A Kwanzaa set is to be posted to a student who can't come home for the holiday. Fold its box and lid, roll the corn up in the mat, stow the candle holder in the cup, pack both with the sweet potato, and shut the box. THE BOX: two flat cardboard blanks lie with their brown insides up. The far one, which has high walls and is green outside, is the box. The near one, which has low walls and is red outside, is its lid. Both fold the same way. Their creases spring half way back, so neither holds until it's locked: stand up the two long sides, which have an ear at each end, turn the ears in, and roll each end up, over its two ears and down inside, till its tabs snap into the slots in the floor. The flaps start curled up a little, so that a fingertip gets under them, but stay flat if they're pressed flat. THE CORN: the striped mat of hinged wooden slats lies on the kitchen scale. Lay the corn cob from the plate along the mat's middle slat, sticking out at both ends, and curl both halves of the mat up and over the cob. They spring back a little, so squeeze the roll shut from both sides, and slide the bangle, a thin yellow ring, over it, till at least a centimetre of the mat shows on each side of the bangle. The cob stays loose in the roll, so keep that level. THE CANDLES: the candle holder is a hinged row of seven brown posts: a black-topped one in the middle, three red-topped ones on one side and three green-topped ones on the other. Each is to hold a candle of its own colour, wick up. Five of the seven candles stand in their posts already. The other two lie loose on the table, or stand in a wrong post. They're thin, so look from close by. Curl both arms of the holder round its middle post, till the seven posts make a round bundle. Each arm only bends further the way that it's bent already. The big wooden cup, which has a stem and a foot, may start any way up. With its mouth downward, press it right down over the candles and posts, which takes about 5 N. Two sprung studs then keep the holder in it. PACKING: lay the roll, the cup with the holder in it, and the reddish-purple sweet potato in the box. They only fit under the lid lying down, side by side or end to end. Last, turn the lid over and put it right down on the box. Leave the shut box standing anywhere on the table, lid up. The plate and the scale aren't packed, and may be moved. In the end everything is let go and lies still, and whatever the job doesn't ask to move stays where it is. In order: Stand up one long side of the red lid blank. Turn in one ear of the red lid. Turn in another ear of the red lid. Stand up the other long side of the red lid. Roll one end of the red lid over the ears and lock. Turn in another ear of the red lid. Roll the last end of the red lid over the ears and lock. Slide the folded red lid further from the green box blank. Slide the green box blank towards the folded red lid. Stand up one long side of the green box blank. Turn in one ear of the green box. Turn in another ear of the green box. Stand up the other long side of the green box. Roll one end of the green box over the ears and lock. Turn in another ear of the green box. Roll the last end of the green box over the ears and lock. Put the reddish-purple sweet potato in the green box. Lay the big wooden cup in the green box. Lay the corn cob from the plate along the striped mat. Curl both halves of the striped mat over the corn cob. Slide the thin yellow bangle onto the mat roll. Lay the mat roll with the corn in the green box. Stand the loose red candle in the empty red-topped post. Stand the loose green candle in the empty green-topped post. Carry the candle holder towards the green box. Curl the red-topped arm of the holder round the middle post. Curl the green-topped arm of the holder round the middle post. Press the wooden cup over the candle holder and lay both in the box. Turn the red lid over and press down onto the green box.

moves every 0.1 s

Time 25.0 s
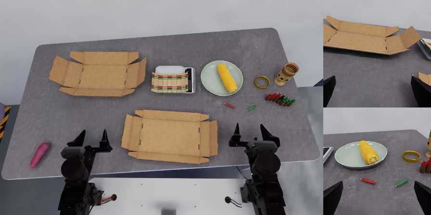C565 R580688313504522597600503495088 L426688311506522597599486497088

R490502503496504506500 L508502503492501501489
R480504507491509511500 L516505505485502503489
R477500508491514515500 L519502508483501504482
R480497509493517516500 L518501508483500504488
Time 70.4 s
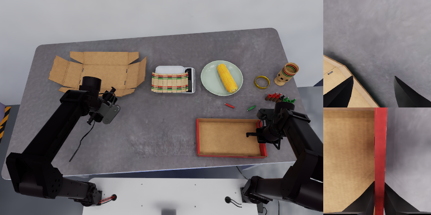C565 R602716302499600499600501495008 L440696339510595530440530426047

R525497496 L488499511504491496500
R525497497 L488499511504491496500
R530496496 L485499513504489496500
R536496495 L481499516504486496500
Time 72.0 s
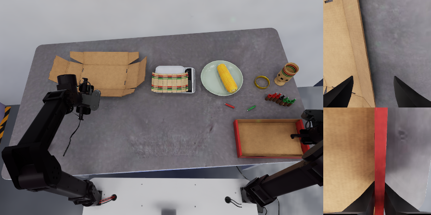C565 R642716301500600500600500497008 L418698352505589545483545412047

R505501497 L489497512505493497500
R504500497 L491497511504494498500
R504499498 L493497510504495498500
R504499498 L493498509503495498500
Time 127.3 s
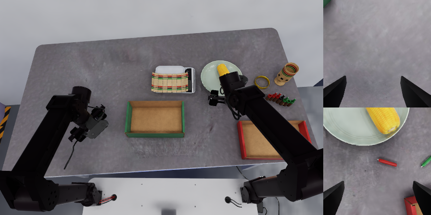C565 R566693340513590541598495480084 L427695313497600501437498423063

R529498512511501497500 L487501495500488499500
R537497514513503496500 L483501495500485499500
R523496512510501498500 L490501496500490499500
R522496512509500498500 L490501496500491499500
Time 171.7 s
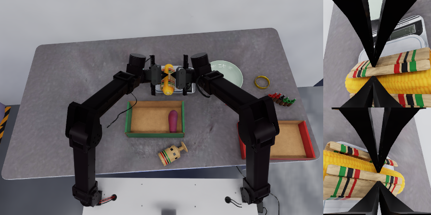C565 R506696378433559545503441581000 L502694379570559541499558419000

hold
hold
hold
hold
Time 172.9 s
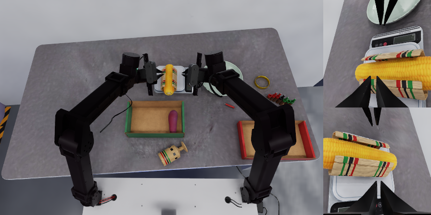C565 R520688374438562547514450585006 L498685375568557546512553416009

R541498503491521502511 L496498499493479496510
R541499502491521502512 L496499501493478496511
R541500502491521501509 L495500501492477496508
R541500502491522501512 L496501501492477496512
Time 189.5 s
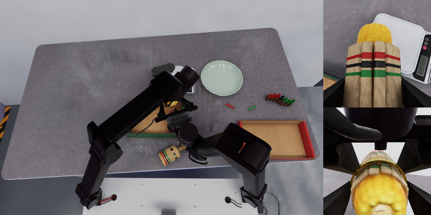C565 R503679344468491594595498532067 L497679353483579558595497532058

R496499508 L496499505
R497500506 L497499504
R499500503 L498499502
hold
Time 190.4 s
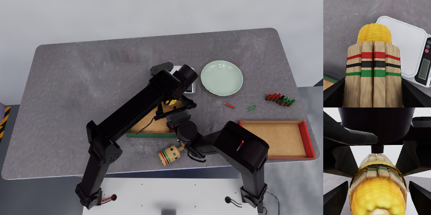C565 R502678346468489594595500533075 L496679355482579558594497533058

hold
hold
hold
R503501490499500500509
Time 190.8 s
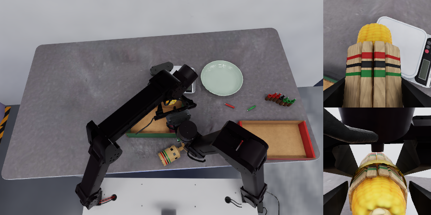C565 R502679346467490594594500533076 L496679355482579559594497533058

R506501479499500500509
R511499470500500500507
R515498467
R516498467
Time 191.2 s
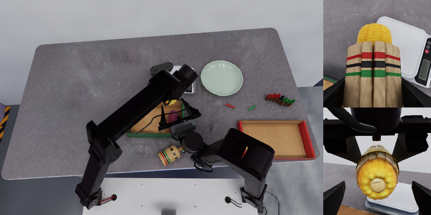C565 R506680334466491594594500534082 L496679355482579559594497533058

R524498482498501501500
R534499497496501501500
R537502504495501500500
R535507505494499498500 L499502498501506502490
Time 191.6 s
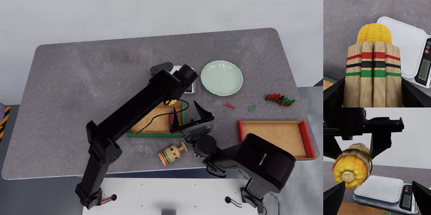C565 R519679333468495595595501532082 L495679355482579559595498532058

R535507506493498498500 L497503497502512503490
R529506505493498498500 L498501498502514502490
R525507505490496496496 L499501498503517501490
R524509506488495492500 L498504496503520502490
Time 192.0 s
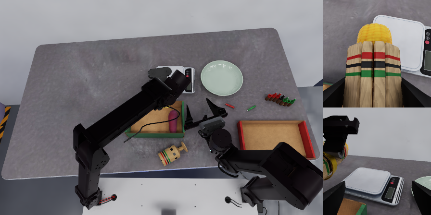C565 R530680335467503594594502533082 L493680353488577563598501518058

R523513505485494490491 L499504496503522503490
R520516504483493488493 L500502497503523502490
R517515504483493486490 L500502496503524502490
R515515503483493486492 L500502496504524502490
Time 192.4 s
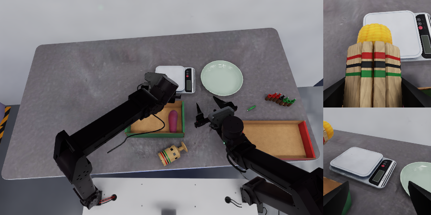C565 R540684338463527589592496539071 L490682351503575566599507488058

R514515503483492485489 L501502495504524503490
R514513502484492485492 L502502495504524502490
R514512502484492485488 L501502495504524502490
R513512502484492485491 L501502495504524502490
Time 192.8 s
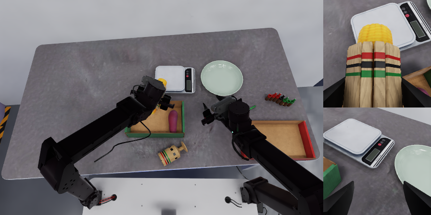C565 R546688341463551578587489548059 L488684349517573566592513462058

R513512502483492485488 L501501495504525502490
R513512501483492485492 L502501494503525502490
R514511500483491486489 L502501494503525502490
R514511500484491486492 L501501493504525502490
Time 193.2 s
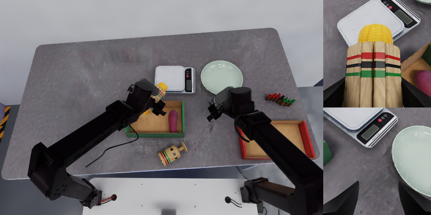C565 R551692342469572562580485558047 L487686347531573561577519439058

R513511500484491486489 L501501492504525502490
R513510501484492486492 L501501492504525502490
R515510501483492486489 L502501492504525502490
R516510500483492485492 L501501491503525501490
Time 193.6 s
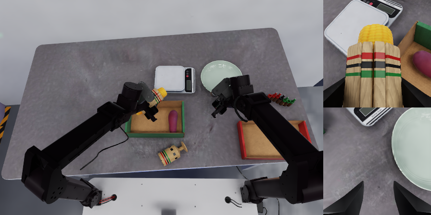C565 R556696344478588543572485568035 L485687345543573554556525421058

R516511499483492485490 L501501491503526501490
R517511499483492485493 L500502490503526502490
R517511500483493486491 L500504488503525502490
R517511499483493486494 L500505488502525502490
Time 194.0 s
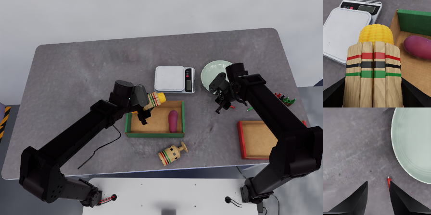C565 R561699346490596525564487576026 L483689343552573545534530411058

R516511499483492486494 L500507488501524501490
R517512499483492486500 L501508489501523501490
R517513499482492486500 L502510490502521500490
R517513498482492486500 L503513491502519499490
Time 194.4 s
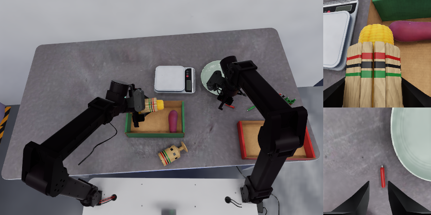C565 R567704347506600505555492583022 L482693340557576532510533406058

R515511497484493488500 L504519493501513498490
R512509496486494490500 L505523494499508497490
R509506497489495492500 L507520497499504496490
R507505496491496494500 L507514498500503496490
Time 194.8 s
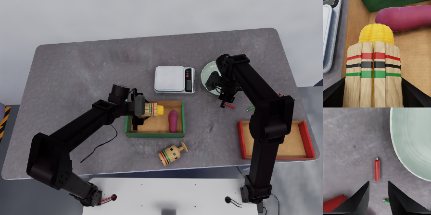C565 R572708349521597490549498587022 L481703339558576527500534406058

R504502496494497496500 L506506498500503496490
R501500496496498498500 L506505498500503496490
R500499496 L506505498499502496490
R500500496 L506507496498502496490
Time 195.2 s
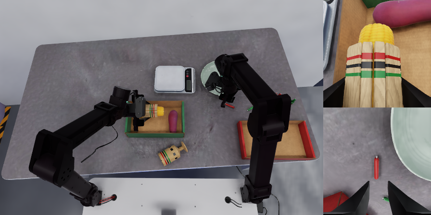C565 R572708349523597488548499588022 L482706339559576528500535406058

R500500496 L506505496499502496490
R500500496 L506505497499502496490
R500500497 L506505497499502496490
L506505497498502496490
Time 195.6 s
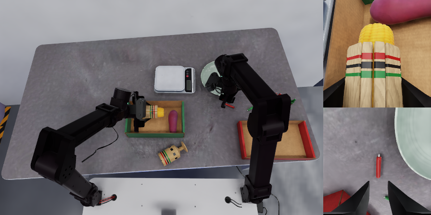C565 R573708348523596487547501588022 L482709339559576528500535406058

L506502497498502496490
L506499497498502496490
L506498496499502496490
L506498496499502496490
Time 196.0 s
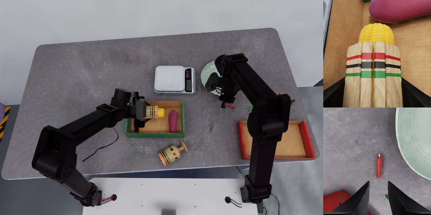C565 R572708348524596486547501588022 L482710339559576528500535406058

L505497496498502496490
L506497497498502496490
L505498497498502497490
L503498499
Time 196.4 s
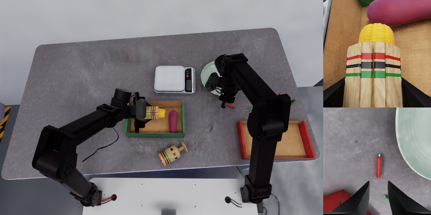C565 R572708348524596486547501588022 L483710339561575526499534406058

L501498499
hold
hold
hold
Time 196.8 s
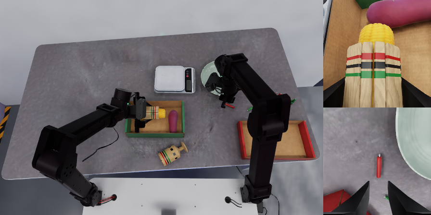C565 R572708348524596486547501588022 L483710338562575525499533406058

hold
R500503500
R500506501
R499508501
R499508501
R500508502
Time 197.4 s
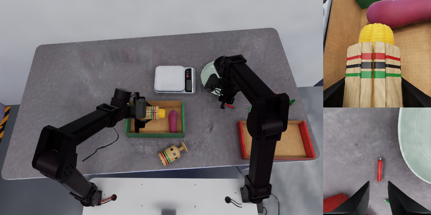C565 R572711347524596486547501588022 L483710338562575525499533406058

R500508502501501501500
R500508502
R500508502
R500508501
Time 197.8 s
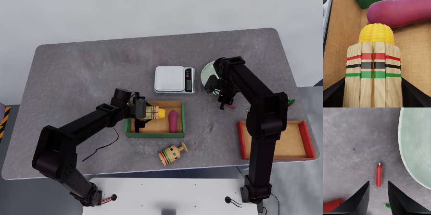C565 R572713348524596486547501588022 L483710338562574525499533406058

R500508501
R500508501
R500508502500502500500
R500509501
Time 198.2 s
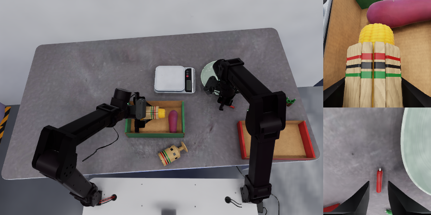C565 R572716348524596486547501588022 L483710338562574525499533406058

R500508501
R500506502
R500506502
R500506501
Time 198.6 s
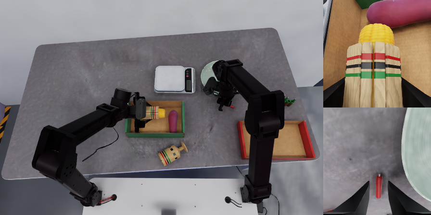C565 R572718348524596485547502588022 L483710338562574525499533406058

R500506501
R500507501
R500507500
R500507500
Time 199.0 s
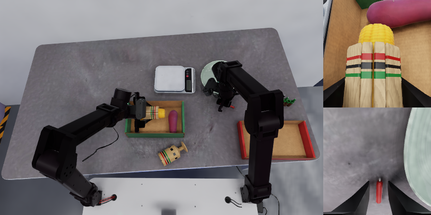C565 R572720348524596486547502588022 L483710338562574525499533406058

R500505501
R500500500500500500500
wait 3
R500501500500500500488 L500500500501500500514
R500501500500500500488 L500501499
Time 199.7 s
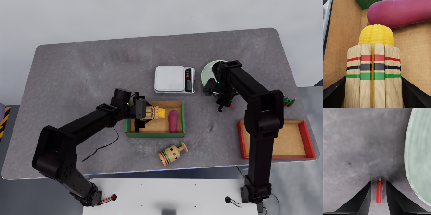C565 R572720348524596485547502588015 L483709339562574526499534406064

R500501501500500500482 L500490497500500500507
R500501501501500500487 L499481494
R500501501501500500494 L499470492
R500500500500500500494 L500466491
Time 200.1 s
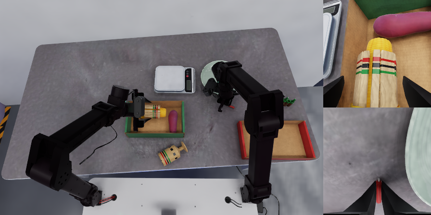C565 R572720348524596486547501588006 L483700337563573527499535406068

R500501500500500500494 L500466490499499500500
R500485500 L506473490498496496493
R501469500 L512478490498494492493
R504464498504503502494 L521488491498492487488
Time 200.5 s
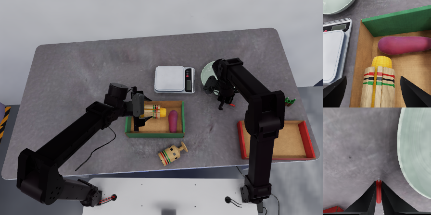C565 R572714349524596487547500588006 L487689334567568529506535406061

R508468496507506503494 L525494492498490483491
R512478496511509505494 L528498494499489481486
R513484498514510506494 L529496496500488479490
R514486500517511507494 L530495497500487479485
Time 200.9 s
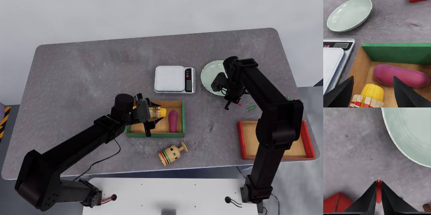C565 R577707347517598498556492583006 L497688330577552537524530408044

R514487501519512508494 L529494498500487479489
R514488502519513508495 L528494499500487479485
R514489504520513508495 L527494499500486479490
R514489504520513508494 L526494498500486479485
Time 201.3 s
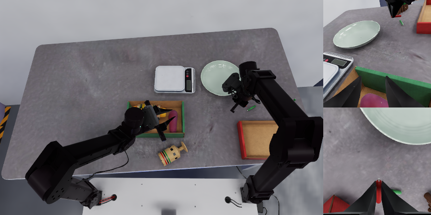C565 R583705345510598517569481570006 L508688328582532547542521412026

R514488504521512509495 L526493498500486479490
R515488504521512509495 L525493498500486478486
R515488504521513508494 L524493498500486478490
R515488504521513508494 L523493498500486478485
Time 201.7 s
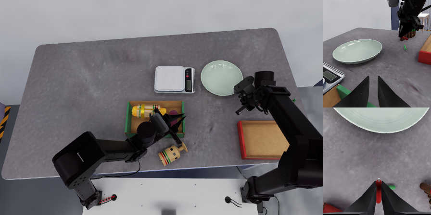C565 R589703344505593535579475555006 L518688326581514557556510418010

R515488505521512508494 L523492498500485478490
R516488505521512508494 L512492501500489485500
R516488505521512508494 L500494503500494493500
R516488505522512508494 L495497505500496498500
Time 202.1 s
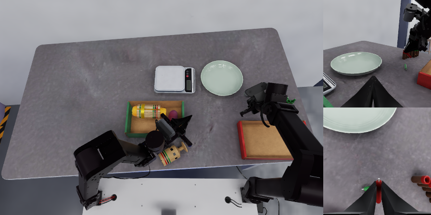C565 R596702344504582557590473534006 L524686325576500565565499424000

R517488505522512508494 L496500503500497500500
R517488505522512508494 L497500503
R517488505522512508494 L497501503
R517489504522512508494 L497501502
